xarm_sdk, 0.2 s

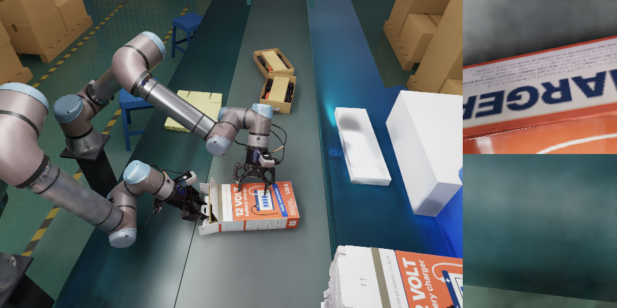R 602 26 19, 65 13 -75, -19 98 0, 50. L 771 90 71, -3 -64 -77, 100 -4 0, 87. Camera 789 -594 961, -10 70 -71, 99 14 0
right.set_servo_cartesian([601.8, 25.8, 18.7, 179.9, 41.6, -169.0])
right.set_gripper_position(485)
left.set_servo_cartesian([771.5, 89.7, 70.8, -179.9, 39.9, 87.9])
left.set_gripper_position(848)

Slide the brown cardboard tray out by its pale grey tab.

right.set_servo_cartesian([576.2, 22.4, 20.0, 179.8, 41.8, -168.9])
right.set_gripper_position(91)
left.set_servo_cartesian([771.5, 89.9, 70.9, -179.9, 39.8, 87.9])
left.set_gripper_position(850)
